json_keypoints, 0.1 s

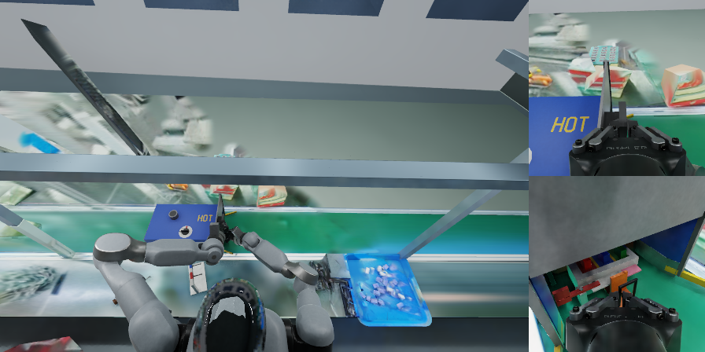R 592 194 34, 46 68 -57, 83 -56 0, 5. L 551 151 267, 82 2 -58, 2 -100 0, 12. Camera -62 -48 1348, 66 -2 -75, 0 -100 3
{"right": {"points": [537.2, 112.2, 101.9, 581.5, 201.2, 33.6, 602.6, 187.1, 33.6]}, "left": {"points": [453.0, 148.8, 335.7, 551.4, 135.2, 266.5, 550.7, 167.3, 266.6]}}

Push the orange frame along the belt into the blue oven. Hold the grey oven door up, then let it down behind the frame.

{"right": {"points": [534.9, 126.9, 106.3, 581.0, 215.6, 39.2, 597.8, 204.7, 39.2]}, "left": {"points": [453.0, 148.8, 335.6, 551.3, 141.3, 266.5, 550.9, 161.3, 266.6]}}
